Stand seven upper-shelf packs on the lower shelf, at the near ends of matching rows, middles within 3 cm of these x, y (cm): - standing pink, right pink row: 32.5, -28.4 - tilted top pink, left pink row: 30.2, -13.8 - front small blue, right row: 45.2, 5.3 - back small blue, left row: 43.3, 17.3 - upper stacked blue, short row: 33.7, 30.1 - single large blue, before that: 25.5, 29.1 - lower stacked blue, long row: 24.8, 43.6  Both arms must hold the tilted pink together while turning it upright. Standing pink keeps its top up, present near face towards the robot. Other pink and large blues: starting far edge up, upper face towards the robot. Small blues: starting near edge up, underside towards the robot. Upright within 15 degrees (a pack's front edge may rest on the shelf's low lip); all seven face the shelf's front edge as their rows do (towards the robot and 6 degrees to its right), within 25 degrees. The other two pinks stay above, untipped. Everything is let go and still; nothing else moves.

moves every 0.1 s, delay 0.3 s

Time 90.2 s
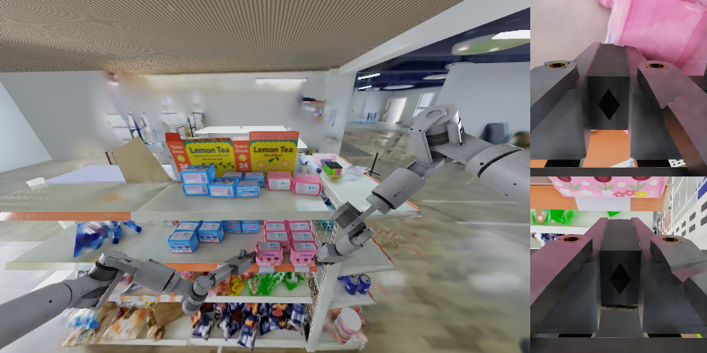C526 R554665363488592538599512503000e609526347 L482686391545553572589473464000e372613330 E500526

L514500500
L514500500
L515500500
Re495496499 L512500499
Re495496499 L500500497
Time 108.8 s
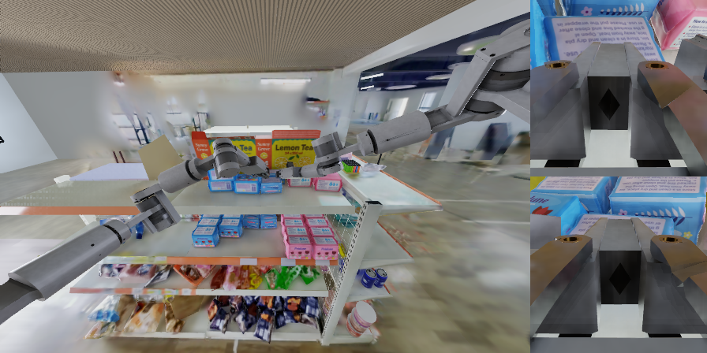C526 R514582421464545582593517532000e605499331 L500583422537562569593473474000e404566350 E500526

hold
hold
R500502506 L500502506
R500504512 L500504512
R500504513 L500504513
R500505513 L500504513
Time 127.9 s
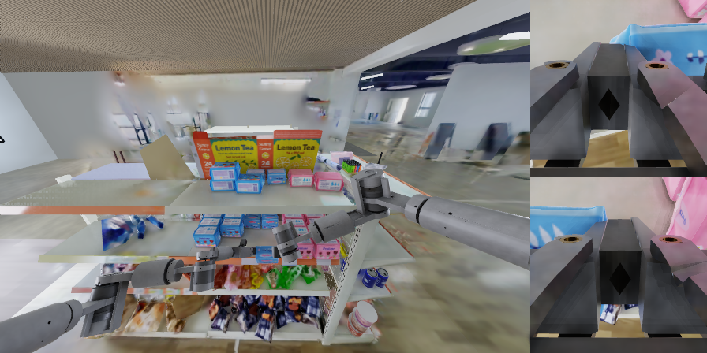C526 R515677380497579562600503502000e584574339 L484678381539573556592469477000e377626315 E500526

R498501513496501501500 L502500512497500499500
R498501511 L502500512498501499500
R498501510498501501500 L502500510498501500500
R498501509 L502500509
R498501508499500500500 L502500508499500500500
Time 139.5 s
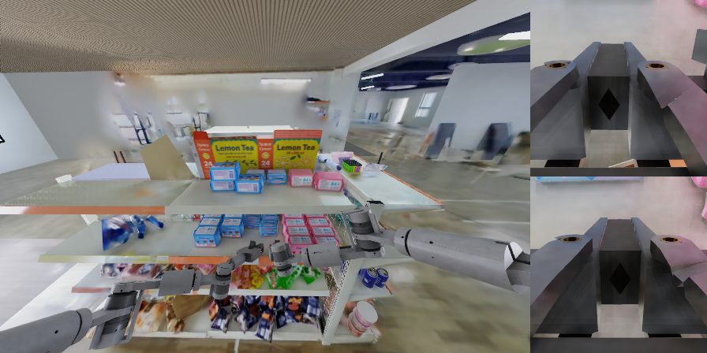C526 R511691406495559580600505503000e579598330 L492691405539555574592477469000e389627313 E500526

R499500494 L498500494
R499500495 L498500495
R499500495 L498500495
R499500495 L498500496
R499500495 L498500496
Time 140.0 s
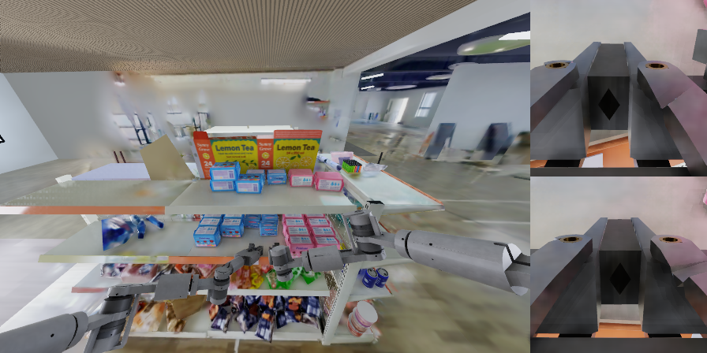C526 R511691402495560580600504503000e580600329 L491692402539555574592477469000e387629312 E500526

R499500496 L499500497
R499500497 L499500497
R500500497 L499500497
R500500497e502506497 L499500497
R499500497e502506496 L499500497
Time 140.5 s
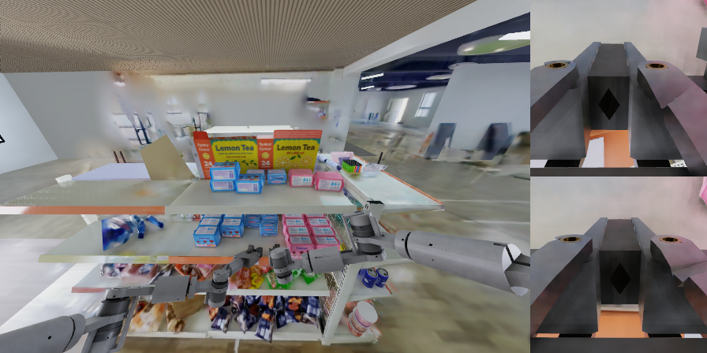C526 R512691401496559580600504502000e580601328 L491692399539555574592477469000e386629311 E500526

R500500496 L499500497
R500500496 L499500497
R499500497 L499500497
R499500497 L499500497
R499500497 L498500498
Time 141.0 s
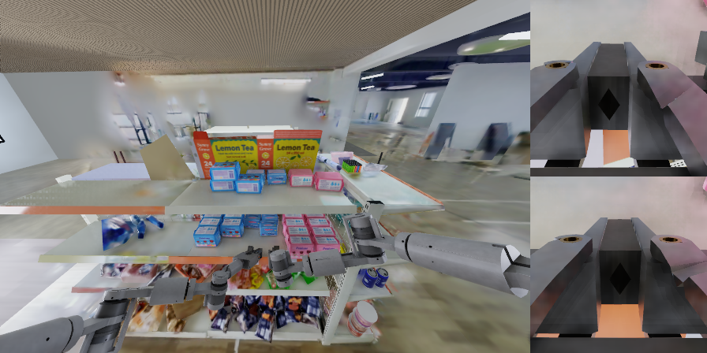C526 R510691398495560580600505503000e580602328 L490692398539555574592477469000e385630310 E500526

R499500497 L499500498
hold
hold
hold
hold
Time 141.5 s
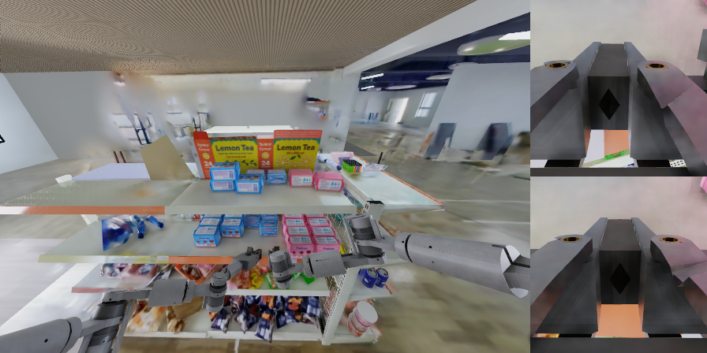C526 R511691397496560580600504502000e582602328 L490692397539555574592477469000e384630309 E500526

R503496497501498501500 L498496499502500500500
R507492494501495503500 L496492499
R509491494501495504500 L496491499502501499500
R510492495501495503500 L496491499503501499500
R509491494500495503500 L495491498
R508491494500495503500 L496491498502501499500
R509491495501495503500 L496491499
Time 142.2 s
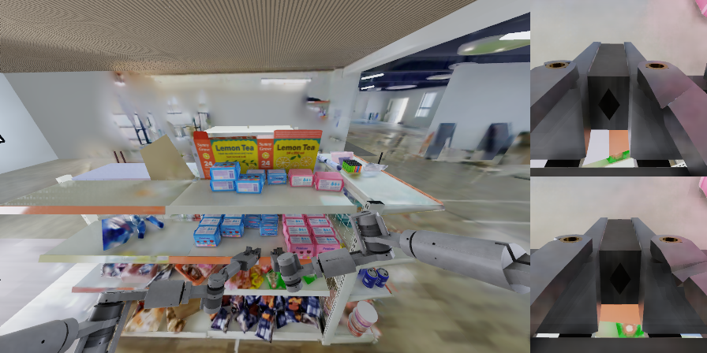C526 R513688393486558580599509510000e590601331 L488688396540552576592479467000e382630308 E500526

R509491494501495504500 L496491499502501500500
R509491494500495504500 L496491499503501500500
R509491494500495503500 L496491499503501499500
R509491495501495503500 L496491498
R509491495501495504500 L496491499502501500500
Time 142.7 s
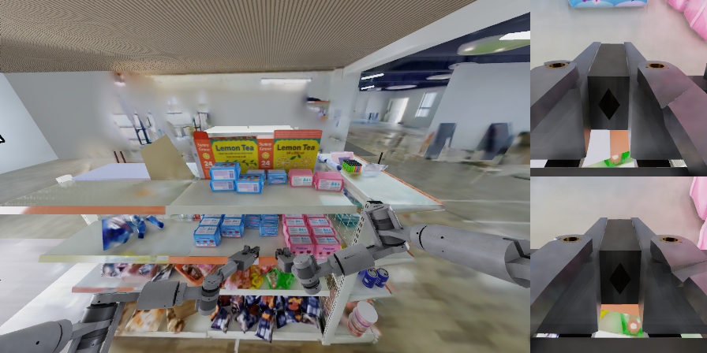C526 R517683390475556579597516519000e603598335 L487683395542549577591479464000e377630308 E500526

R508491495500496503500 L497490499503501500500
R507490494499497502500 L497490498502501499500
R507489494498497503500 L498489497502501499500
R507489495498496503500 L497489498503500500500
R507489496499496502500 L497489498
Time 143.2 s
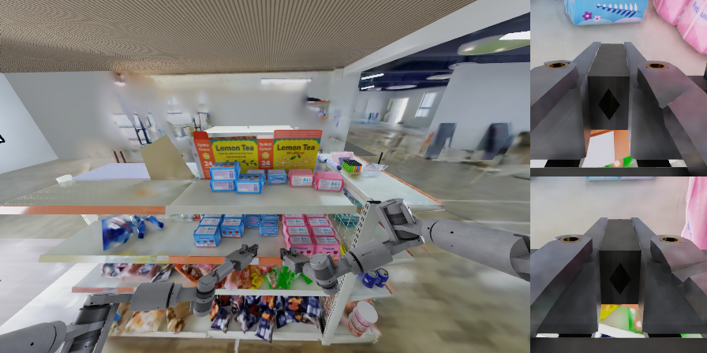C526 R521678387465554577594521527000e615593337 L485678394544545578590479462000e374630307 E500526

R507489495499497502500 L497489497502501500500
R507489495499497503500 L498489497502501499500
R507490495499496503500 L497489498502501499500
R506489496497498501500 L498489498502500500500
R505488496496499501500 L499488497502500500500
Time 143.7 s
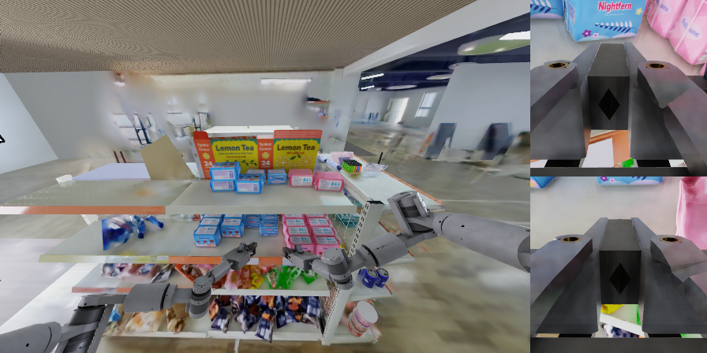C526 R524672384457554573590527533000e624587338 L484672393545542579589480460000e371630306 E500526

R505487496496499501500 L500488496502500500500
R505487496496499501500 L500488496503500500500
R504488496496499501500 L500487496
R504488496496499501500 L500487496502500500500
R504487496496499501500 L499488497
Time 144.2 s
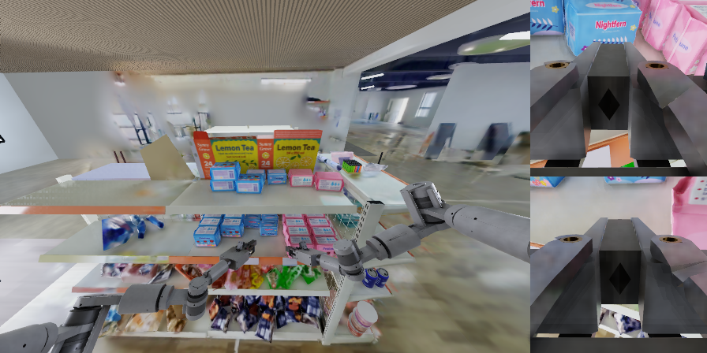C526 R527666381454557567589532534000e631579339 L483665391545538581589481459000e369630306 E500526

R504487496496499501500 L499488497502500500500
R504487497496499501500 L500488497503500500500
R503487498496499500500 L501487496
R502487498496500500500e501477503 L501487496502500500500
R502486498496500500500 L501487496
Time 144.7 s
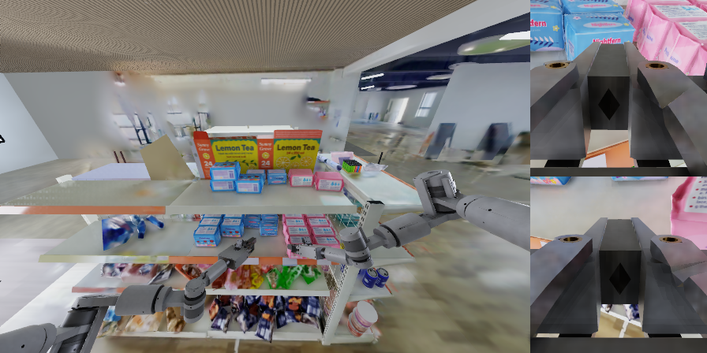C526 R529659379451561562587536533000e636569340 L483658390545535582589483458000e368630305 E500526

R502486498496500500500 L501486496502500500500
R502486498496500500500 L502487496503500500500
R502486498496500500500 L501487496
R502487498497500501500 L501487496502499500500
R502487498497500500500 L502487497503499500500
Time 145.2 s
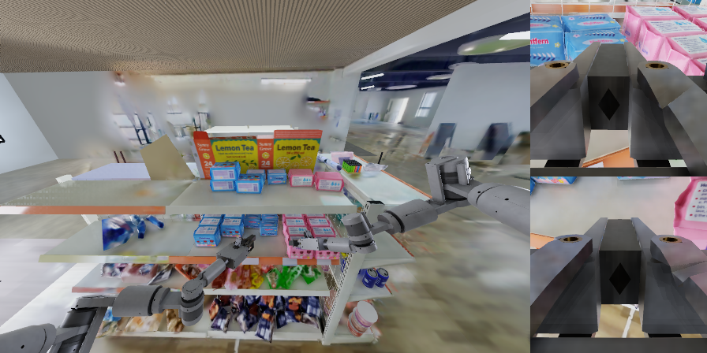C526 R529652378451566557587539531000e638558341 L483651387545531584589485457000e369630305 E500526

R501487499497500500500e500479499 L502487496
R500486500 L502487496502500500500e501498504
R501486500498500500500 L502487497
R501487500497500500500 L502486497502500500500
R501486500 L502486496503500500500
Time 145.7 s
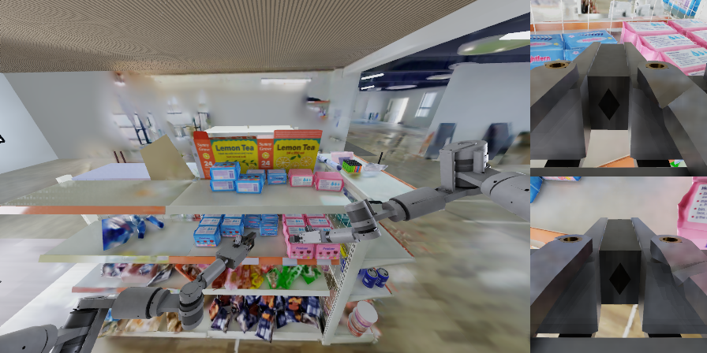C526 R530644377450569553587541529000e640547340 L484644385545528585590487457000e370630305 E500526

R501486499498500500500 L501487497503500500500
R501487499497500500500 L502487497
R500486500 L502486497502500500500
R500486501498500500500 L502486497503500500500
R500486501 L502487497503500500500
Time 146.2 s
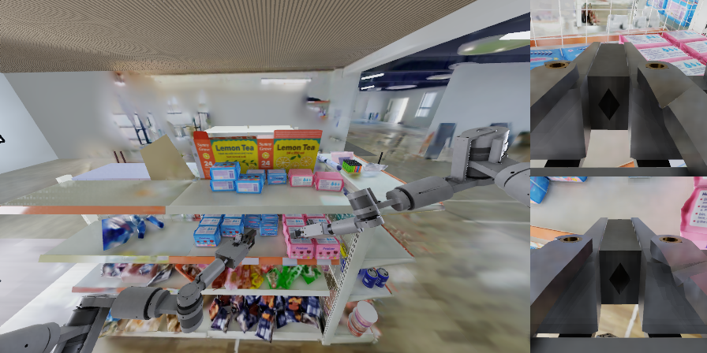C526 R530638375449571549586542528000e641540339 L485638383544525586590489457000e371630306 E500526

R500486501 L503486497
R500487501499500500500 L503486497502500500500
R500487501e499482496 L503486497503500499500
R500486501498500501500e499482495 L502487497503500500500
R499486501 L502487499
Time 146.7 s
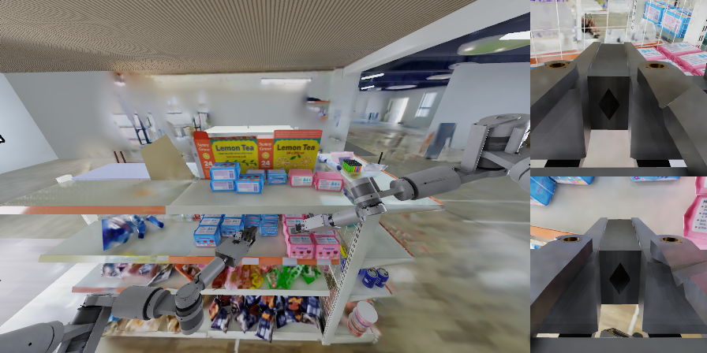C526 R530631376449572547586543527000e642532337 L486631381545521587590491456000e373630307 E500526

R500486502 L502486500502500500500e504502498
R500486502501501499500 L502486499e504503497
R500486502 L502486499502500499500
R500486502 L503486500
R500486502 L502486500502501500500
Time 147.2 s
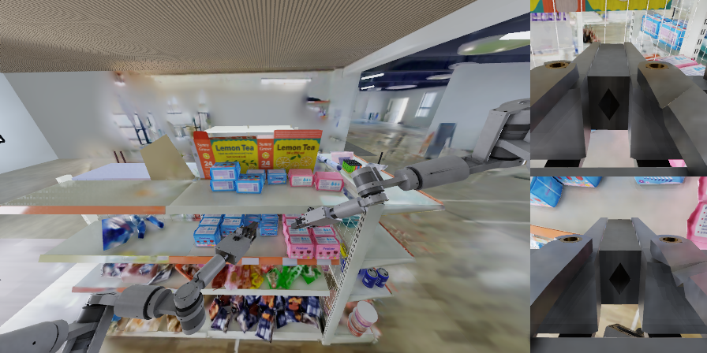C526 R531623377450572547586543526000e642525335 L488622381545517588589493456000e376630308 E500526

R499486502 L502486500
R500486502 L502487501502500500500
R500486503502500500500 L501486503e506501500
R500486503 L501487503e506501500
R500487503502500500500e498487495 L502487502501500499500
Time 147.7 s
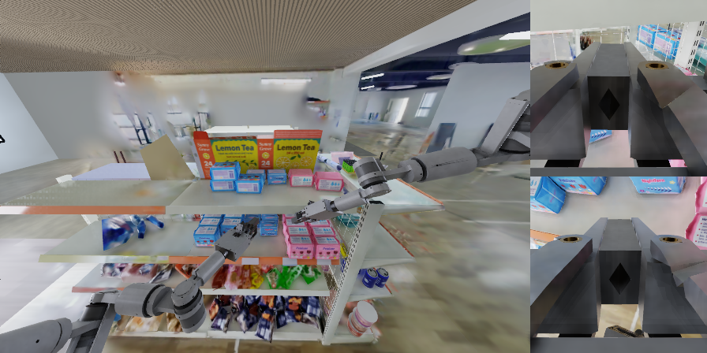C526 R530616377450573547587543526000e643520333 L489616380546514588589494455000e378630309 E500526

R500487503e497487495 L502486503502500500500
R500486503502500499500 L502486503
R500486503 L502486503501500500500
R500487503502501500500 L502487502502500499500
R500487504503501500500 L501487504e504500501
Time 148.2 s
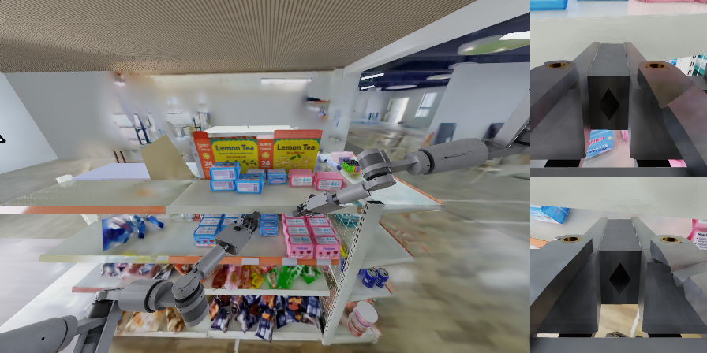C526 R531608380450571550587542527000e643515330 L490609382545512588589495455000e381629310 E500526

R500487505503500499500 L501487506
R500487505503500499500 L501487506
R500487504503500500500 L502487506
R500488504503500500500 L502487506501500500500
R500487505503501500500 L501487506
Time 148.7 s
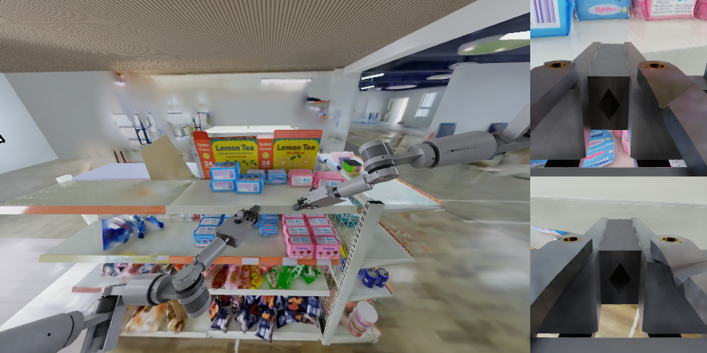C526 R532602382452569554588539527000e643512329 L490602384546510588589495455000e384627313 E500526

R500487505503501499500 L501488506e504499502
R500487505503500499500e497489495 L501488506501501500500e505500501
R499489507503500500500 L502489507
R499491509 L503490509
R499492509502500500500 L503491510499499500500
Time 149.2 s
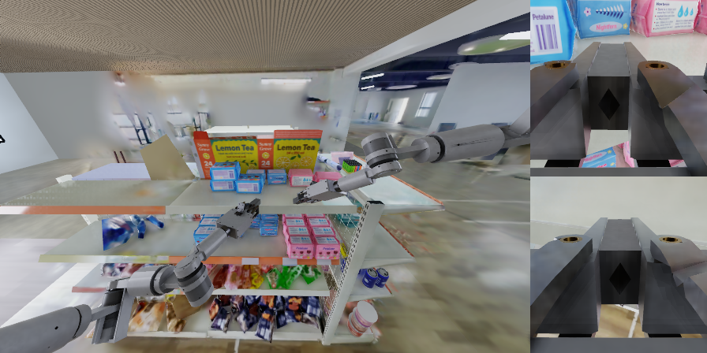C526 R532594385453566558588537530000e643509327 L491595388546509588589496454000e386625316 E500526

R499491509503500500500 L502491511
R499491510503500499500 L502490511
R499491510503500499500 L503491510
R499491510 L503491510
R499492509502500500500 L502491510
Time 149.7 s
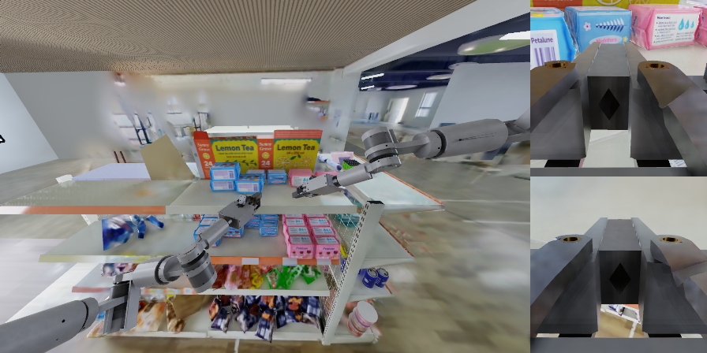C526 R531589390453563562588535531000e642507326 L492589393545510589589496455000e390622320 E500526

R499494511 L503494511499499500500e510497503
R498496513502499500500 L504496513498499500500e511497503
R498498513 L504497513498499500500
R498498513 L503497512498499500500
R498497513501500501500 L503496512
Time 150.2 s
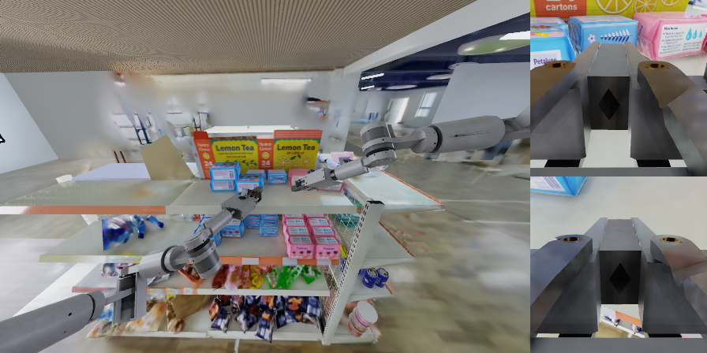C526 R531585396453561564588534533000e642506326 L494586399545511589590495456000e392619323 E500526

R498498513502499501500 L504496513498500500500
R498498513 L504497512
R498499513 L503498512498499499500
R498500513 L503500513
R498501513500499500500 L504500513498499500500
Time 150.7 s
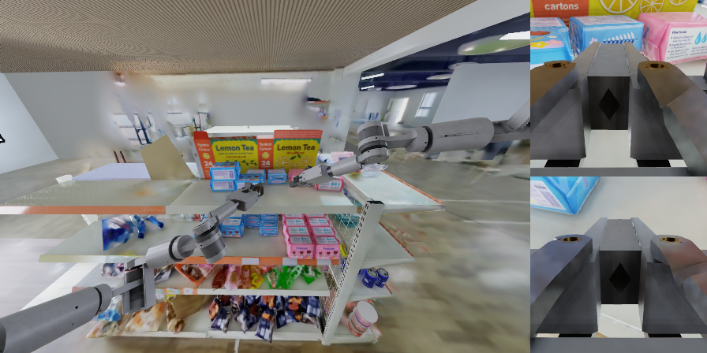C526 R530584403452559565588533535000e641508328 L496584406544514589590494457000e396616327 E500526

R498501513 L503500513
R498501513500500501500 L504499512498499500500
R498500514501499501500 L504499512
R498501513 L504499512498499500500
R498501513 L503500513
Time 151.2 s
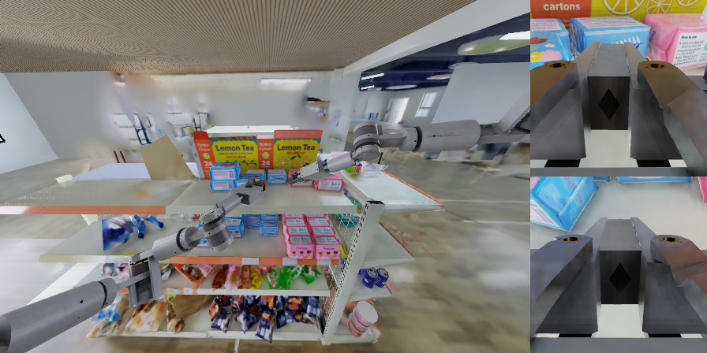C526 R529584410451559565587533536000e640510329 L498585413542517589591492459000e399612329 E500526

R497501513 L503499513498499500500
R497500513500499500500 L503500512497499500500
R497501513 L504499512
R497501513 L504500513498499499500
R497501513501499501500 L504500513
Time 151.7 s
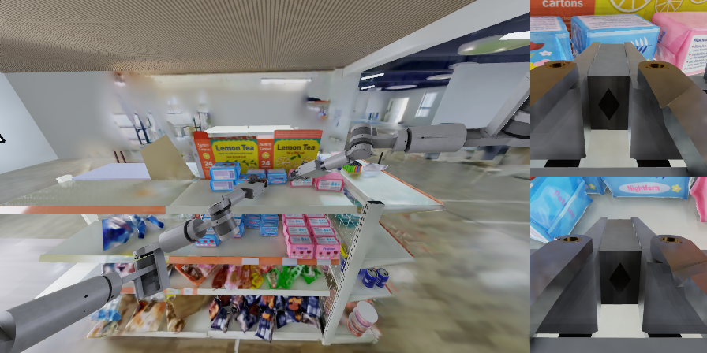C526 R529584418451558564587532538000e638513331 L499585420540521589592491461000e402608332 E500526

R497501513 L504499512498499500500
R498501513 L503500512
R498500513 L503499512498500500500
R498501513500499500500 L504500512497499500500
R497501513 L504500513
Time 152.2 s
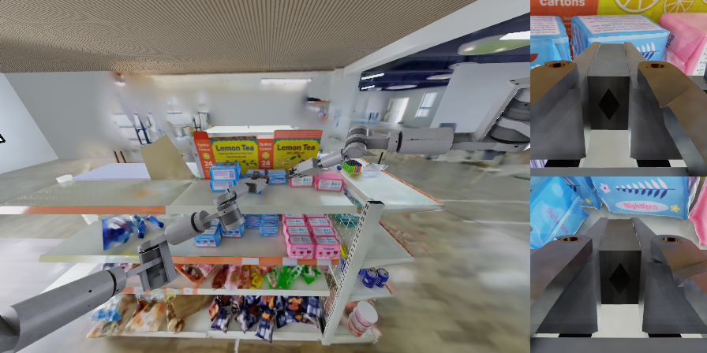C526 R528585425449557564586532539000e636516334 L501585426538524589592490463000e405604334 E500526

R497501513 L504499513498499500500
R497501513501499501500 L503500512
R497501513 L504499512498500500500
R498501513 L504499513498499500500e504487507
R498500513 L504499512498499499500
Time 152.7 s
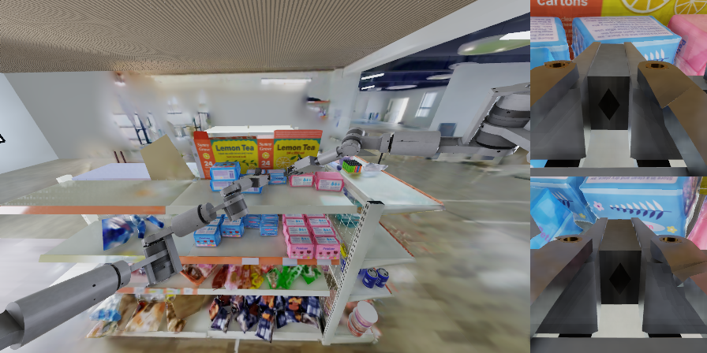C526 R526585433448556564585532541000e634520336 L503585433537528589593488465000e408600337 E500526

R497501512500499500500 L503499512
R498501513 L503500513498499500500
R498501513 L504500513
R497501513500499501500 L504498512498499500500
R497501513 L504499512
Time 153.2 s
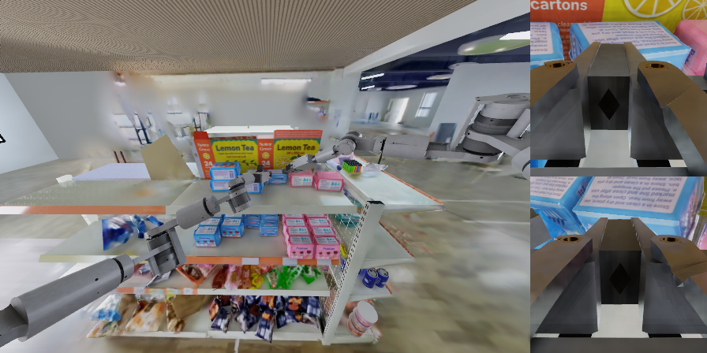C526 R525584440447556564585532542000e632525339 L505586440535531588593487467000e411594339 E500526

R498502513 L504499512498500500500
R497501513500499501500 L504500513497499500500e504484506
R497501512 L504499512e505484505
R498501507 L502498507
R498500506 L502499506499500500500
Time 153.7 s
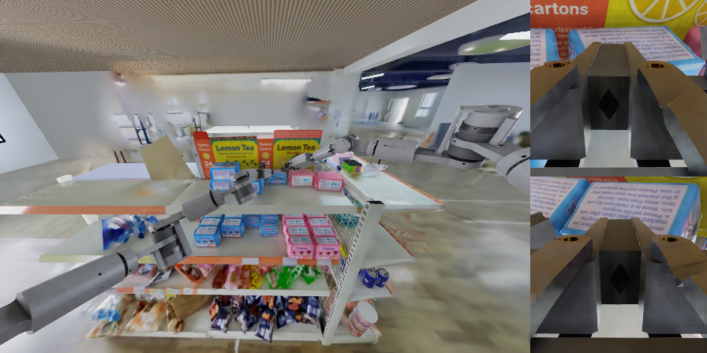C526 R524584447445555564584532544000e628530341 L507586447534535587594485469000e415589341 E500526

R498500509501499500500 L502500508
R498501509 L503499508499499500500
R498501508 L502500508498499500500
R498501507 L502499507
R498500506 L502499507
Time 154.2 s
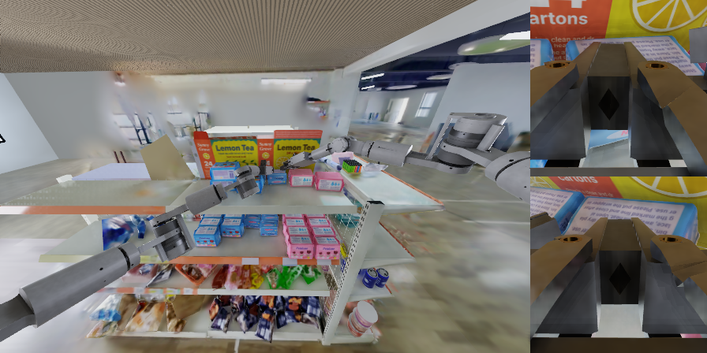C526 R524585452445554564583532545000e625534343 L508586452533537587594485471000e417583342 E500526

R498500506 L502500506499500500500e501489503
R498500505 L502500505e501489503
R499501504 L501499505499499499500
R499500504501499501500 L501500504
R498500504 L502499503
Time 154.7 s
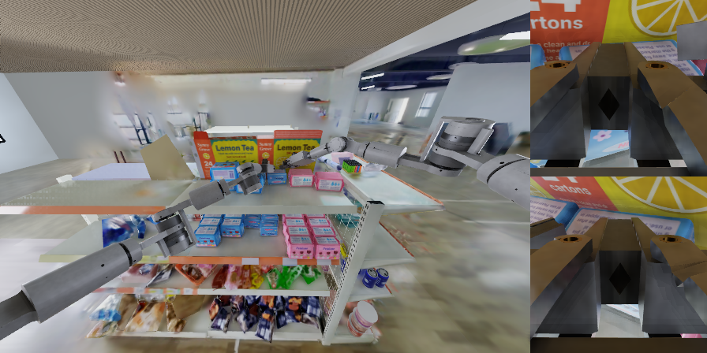C526 R523585456445554564583532545000e622537344 L509586455533539586594484471000e420580342 E500526

R499501504 L501499504
R499500503 L501500504
R499500503 L501500503e500491502
R499500503 L501500502499500500500e500490502
R499501503 L501499503
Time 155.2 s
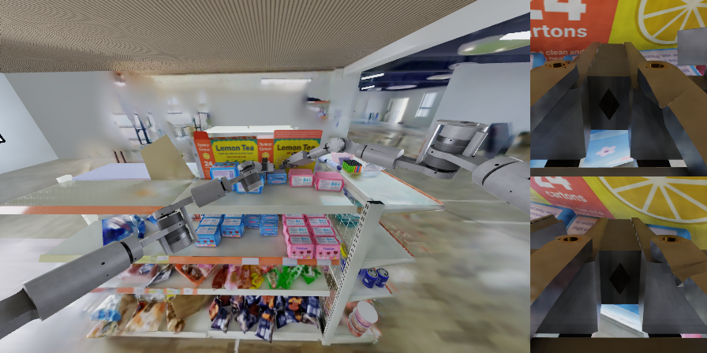C526 R523585458444553564583533546000e620539345 L510586457533539586594483472000e421577343 E500526

R499501503 L502499503
R499500502 L501500503
R499500502 L500500503499499500500
R499500503 L501500503
R499500503 L502499502
